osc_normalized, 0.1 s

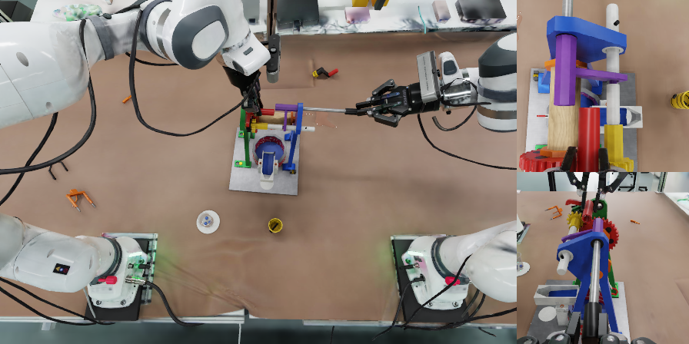R 379 -239 322, 9 87 -48, 100 -9 3, 16. L 386 45 319, -17 -24 -95, -98 8 16, 18. Camera -10 28 930, 33 2 -94, 0 -100 -3

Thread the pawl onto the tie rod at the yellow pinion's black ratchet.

[0.000, 0.000, 0.000, 0.000, 0.000, 0.000, 0.99, 0.008, -0.001, -0.003, 0.000, 0.000, 0.000, 1.00]
